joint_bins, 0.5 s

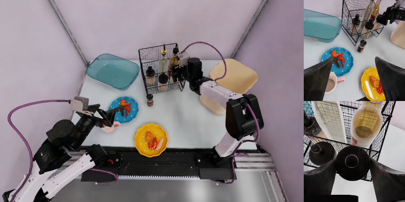R joints 20 100 68 8 -5 -5, 475 -116 181, 83 40 -39, 45 -89 4, 62. L joints -46 16 46 -37 -25 -15, 167 224 310, 93 -36 -10, -33 -92 19, 86. Camera -124 8 849, 51 3 -86, 1 -100 -3

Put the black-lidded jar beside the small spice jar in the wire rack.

128 134 131 125 127 129 63 128 128 128 128 128 128 255
